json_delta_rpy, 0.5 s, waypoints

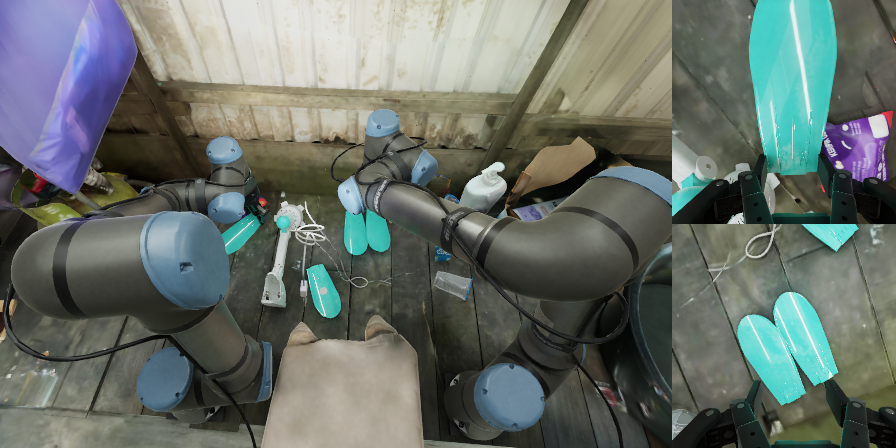R 507 -78 120, -7 3 -100, 37 93 0, 67. L 481 271 78, 4 -2 -100, 58 81 1, 54. Camera -81 -9 983, 52 3 -86, 5 -100 -1

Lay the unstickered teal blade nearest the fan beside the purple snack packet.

{"right": {"position": {"x": 11.0, "y": 19.0, "z": -26.3}, "rotation": {"roll": -0.7, "pitch": -1.5, "yaw": 10.9}}, "left": {"position": {"x": -8.3, "y": 1.2, "z": -20.6}, "rotation": {"roll": 0.0, "pitch": 0.0, "yaw": -0.6}, "grip": 0.51}}
